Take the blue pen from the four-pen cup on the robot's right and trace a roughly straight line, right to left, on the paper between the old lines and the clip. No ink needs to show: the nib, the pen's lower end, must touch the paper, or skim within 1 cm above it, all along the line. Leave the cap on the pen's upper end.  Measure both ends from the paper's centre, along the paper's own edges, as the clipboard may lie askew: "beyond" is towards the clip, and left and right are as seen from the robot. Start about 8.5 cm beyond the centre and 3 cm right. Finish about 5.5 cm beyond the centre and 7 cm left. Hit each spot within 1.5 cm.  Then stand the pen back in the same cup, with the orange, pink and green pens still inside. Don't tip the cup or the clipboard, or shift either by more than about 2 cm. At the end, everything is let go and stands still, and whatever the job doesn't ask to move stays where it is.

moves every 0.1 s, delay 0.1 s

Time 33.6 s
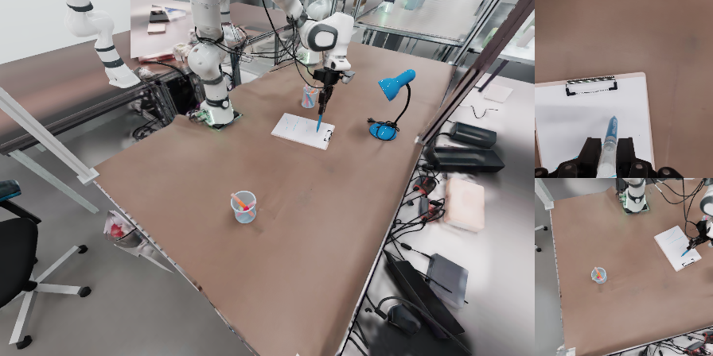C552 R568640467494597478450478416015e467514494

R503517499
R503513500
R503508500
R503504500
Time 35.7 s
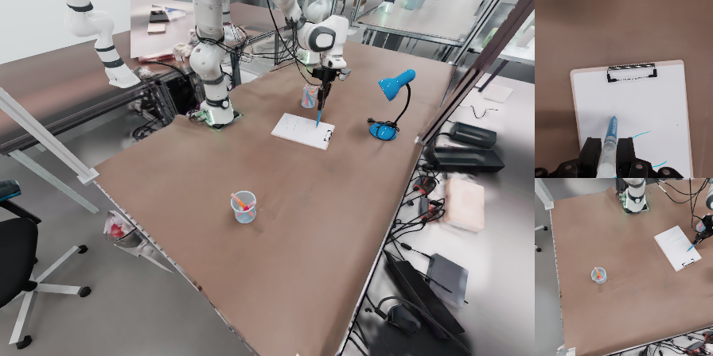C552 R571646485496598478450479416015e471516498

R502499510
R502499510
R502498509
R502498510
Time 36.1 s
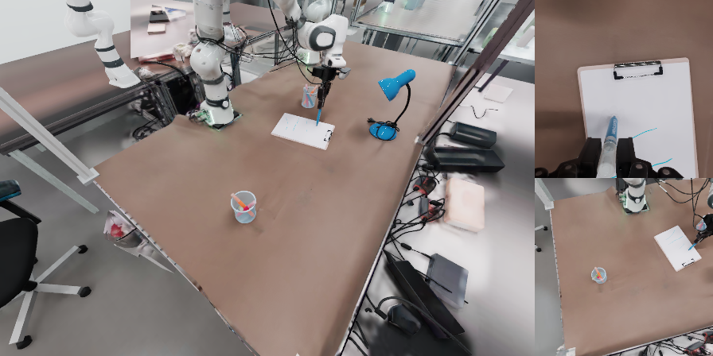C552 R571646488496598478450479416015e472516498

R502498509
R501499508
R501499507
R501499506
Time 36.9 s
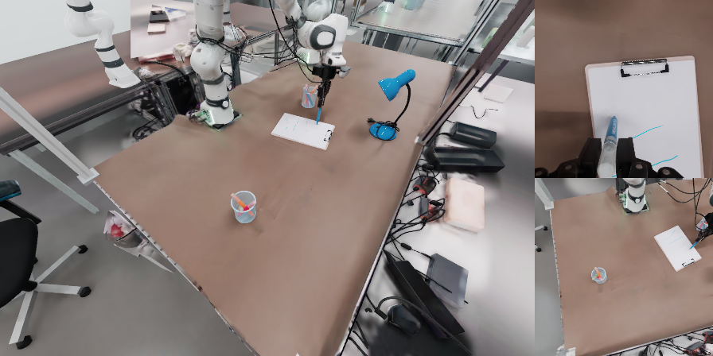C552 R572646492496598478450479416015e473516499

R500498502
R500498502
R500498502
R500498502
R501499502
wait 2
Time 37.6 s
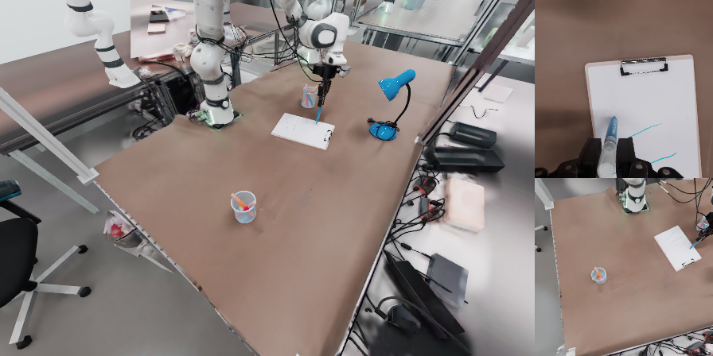C552 R572645492494597478450478416015e473516499

hold
hold
hold
hold
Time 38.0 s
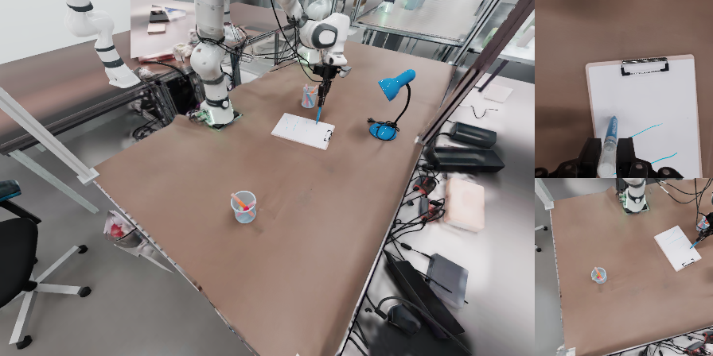C552 R572646492494597478450478416015e474517499

hold
hold
hold
hold
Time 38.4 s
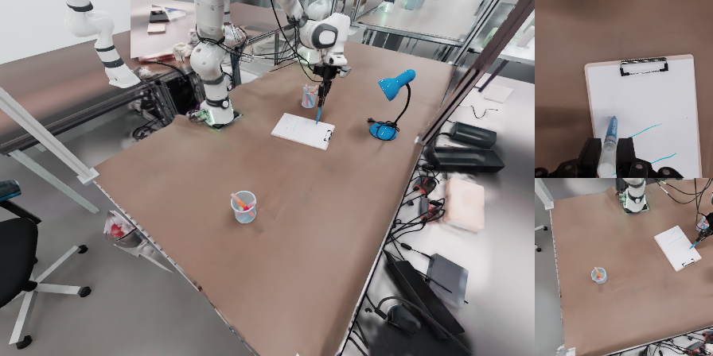C552 R572646492494597478450478416015e474517499

hold
R499499501
R499498500
R499492500
R499487500
R499474500
R497462499
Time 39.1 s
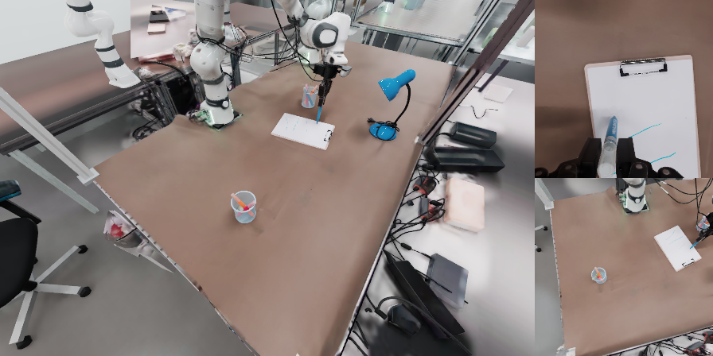C552 R573645492493597478450477417015e473516499

R491448492
R485439486
R474441469
R464448456
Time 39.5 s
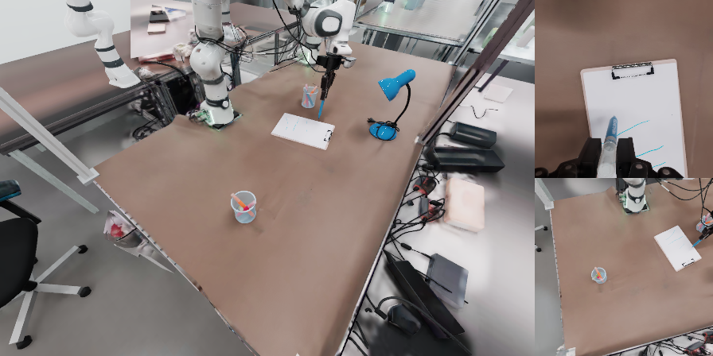C552 R573632489493597477448477418015e468514499

R454464441502498500490
R446478432503499500490
R442486427504499501490
R441490426504499501490
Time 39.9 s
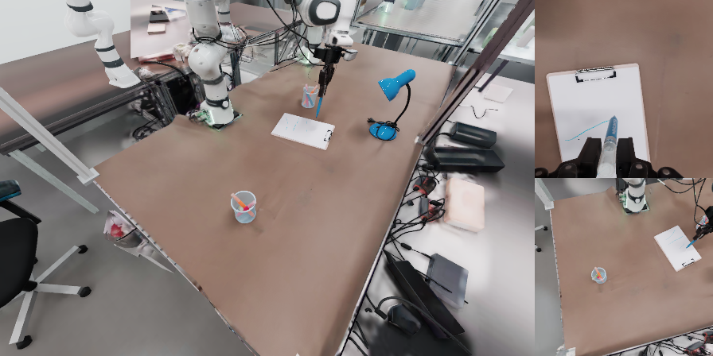C552 R563621470491597477448476418015e457510498

R444490427504498501490
R446489429504498501490
R448489430505498501490
R448489430505498501490
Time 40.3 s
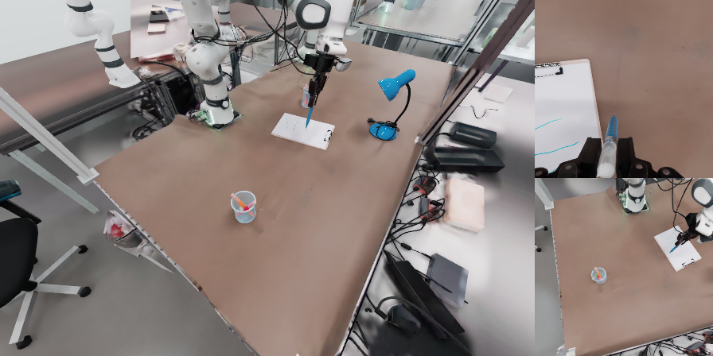C552 R547618445487597480448476418015e449508496

R448489430505499501490
R449489430505499502490
R452487430505499502490
R454486428505498502490
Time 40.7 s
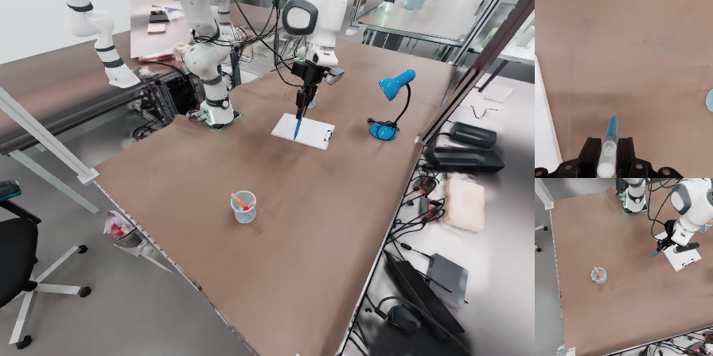C552 R532616420484597483448477418015e446508492

R457487427504498502490
R460490425504498502490
R462494425504499502490
R463497425504499502490
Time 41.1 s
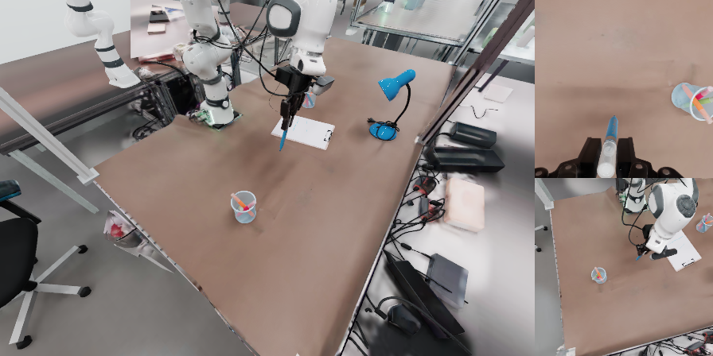C552 R516611398482597485448478418015e446509488

R465500428504498501490
R466501429503498501490
R468503434502498500490
R469505438
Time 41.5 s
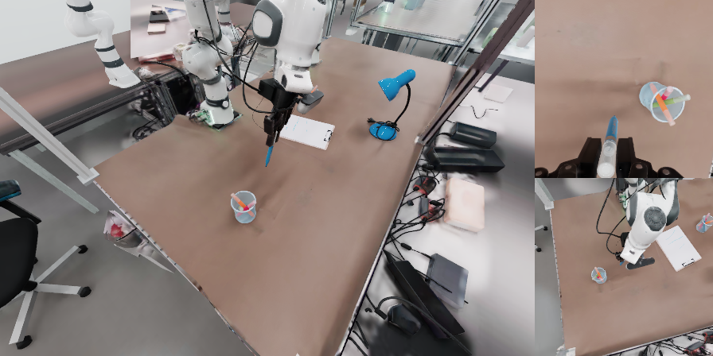C552 R504610378480597487448478417015e450511481

R474511448
R478515455
R486515465
R492513472500497498490
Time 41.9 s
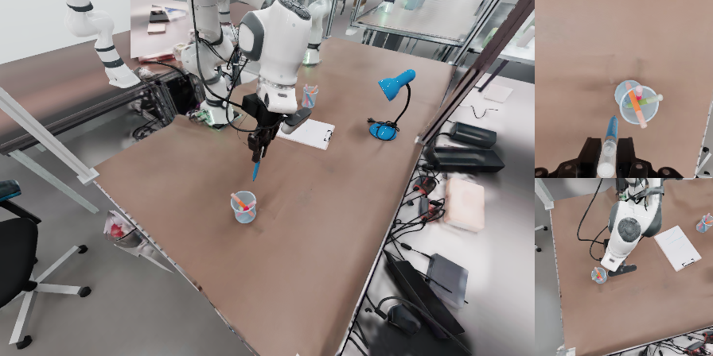C552 R493613362479597489448479417015e454514473

R498508481500497498490
R501504486500497498490
R502501490499497498490
R502500492499498498490
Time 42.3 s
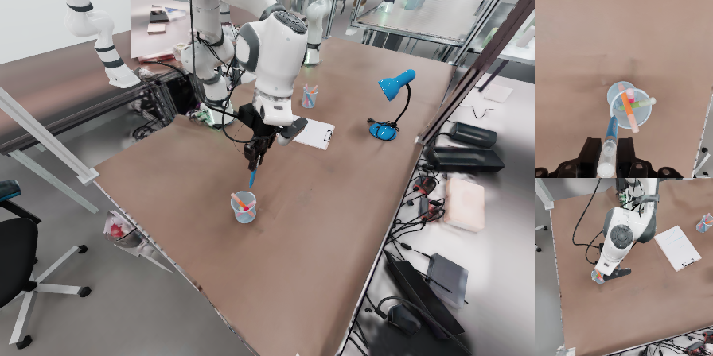C552 R491616357478597490448479417015e456516470

R502499493499498498490
R502499494499498497490
R501500494499498498490
R501500494499498498490
R501500494499498498490
R501500494499498498490
R501500494499498498490
R501500495500498498490
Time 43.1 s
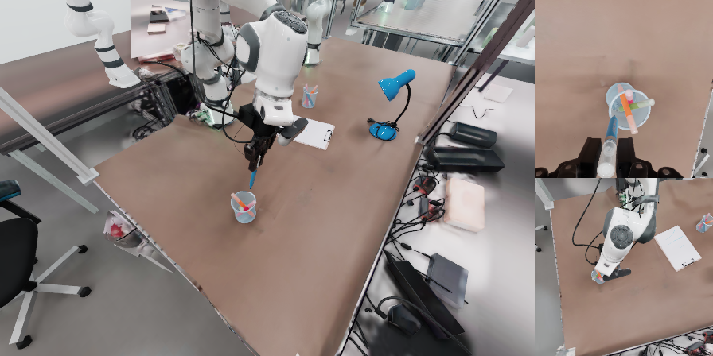C552 R491616357478597489448479417015e456516469

R501501497
R502501498
R503500499
R503500499
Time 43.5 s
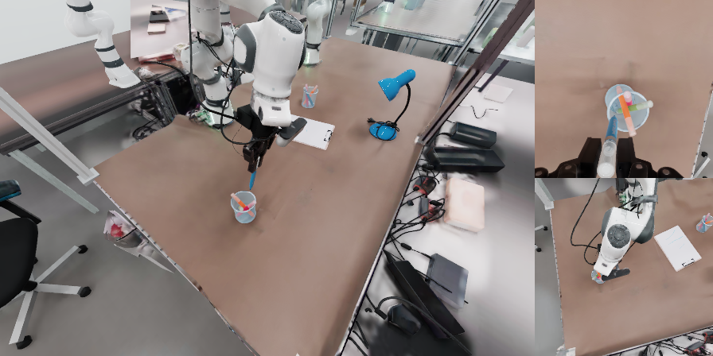C552 R491616356480597489449480416015e456517469

R503500499
R503500500
R503500500
R502500500
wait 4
R501501499
R500504499
R499506499
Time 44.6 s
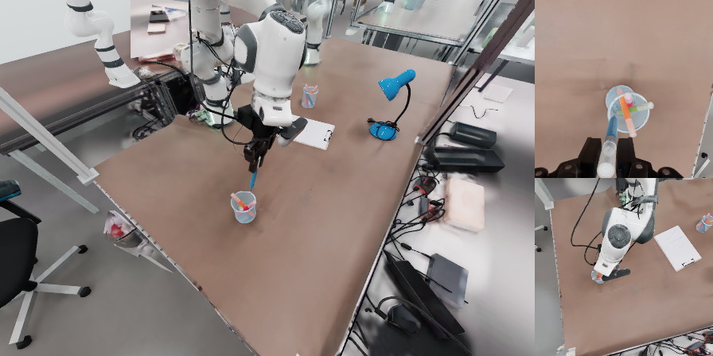C552 R491616356480597489449480416015e457517469

R498512498
R496517498
R495523498
R493527499
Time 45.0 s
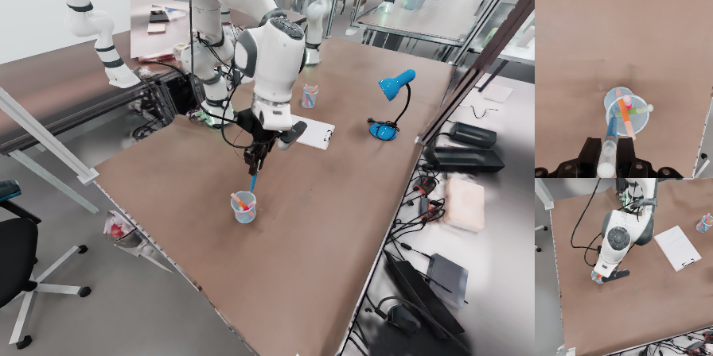C552 R491618355480597489449480416015e457517468

R492530500
R492530501
R491530501
R491530501
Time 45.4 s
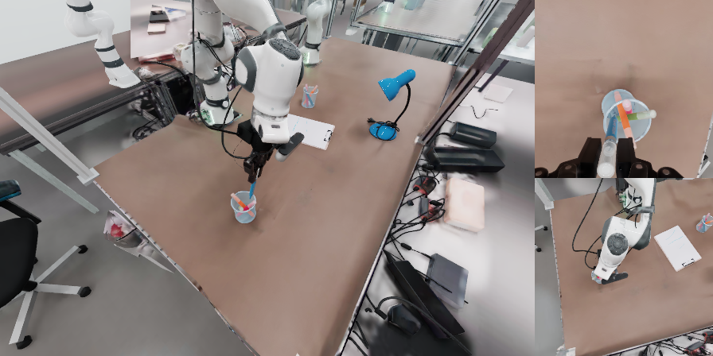C552 R490626353479597488449479416015e460519466

R491529501
R491529501
R491527502
R492524503
